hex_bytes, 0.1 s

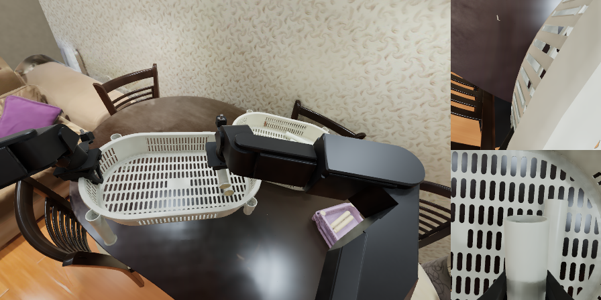R 49 461 387, -8 94 33, 97 0 23, 25. L -293 531 346, 28 96 4, 95 -28 16, 11. Camera 776, 10 71 69, 99 -14 0

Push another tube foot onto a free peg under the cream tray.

7DA8567568228707D1FFF8048037F0800800800FFF
